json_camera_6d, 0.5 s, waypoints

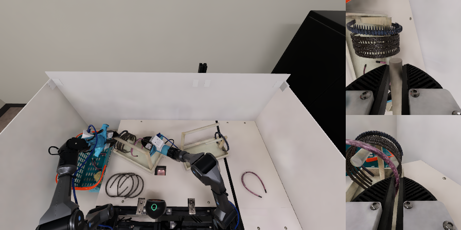R -186 164 912, -86 -26 43, 47 -72 51, 5. L -315 125 776, 31 -3 95, 32 -94 -13, 17. Camera 923, 1 -64 -77
{"right": {"position": [-0.186, 0.164, 0.912], "rotation": [-0.177, -0.642, -0.746, 0.470, -0.721, 0.509], "gripper": 0.005}, "left": {"position": [-0.315, 0.125, 0.776], "rotation": [-0.895, -0.346, 0.282, 0.321, -0.938, -0.130], "gripper": 0.017}}

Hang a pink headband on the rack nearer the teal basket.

{"right": {"position": [-0.209, 0.157, 0.929], "rotation": [-0.196, -0.646, -0.738, 0.482, -0.718, 0.502], "gripper": 0.000}, "left": {"position": [-0.314, 0.125, 0.776], "rotation": [-0.895, -0.344, 0.283, 0.320, -0.938, -0.130], "gripper": 0.000}}
